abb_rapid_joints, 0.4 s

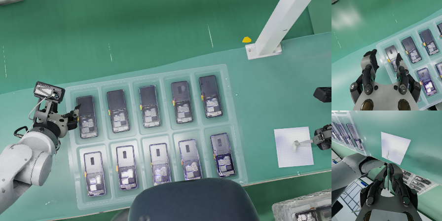R joints 0 1 -12 -96 25 -9 78, 265 -401 94, -15 49 -86, 8 -86 -50, 4. L joints 2 -10 24 -123 7 24 -13, 417 269 111, 67 -24 -71, -34 -94 0, 50. Camera 196 19 1205, 17 -1 -99, -8 -100 0
T_ROB_R: MoveAbsJ [0.0,1.2,-12.0,-95.6,24.7,-8.9,77.8], vmax, fine, tool0;
T_ROB_R: g_MoveTo 3.9;
T_ROB_L: MoveAbsJ [1.6,-9.8,24.2,-123.2,7.1,24.2,-13.1], vmax, fine, tool0;
T_ROB_L: g_MoveTo 49.9;

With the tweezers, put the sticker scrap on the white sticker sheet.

T_ROB_R: MoveAbsJ [-1.0,0.5,-12.9,-94.6,24.4,-9.8,76.1], vmax, fine, tool0;
T_ROB_R: g_MoveTo 1.1;
T_ROB_L: g_MoveTo 50.0;
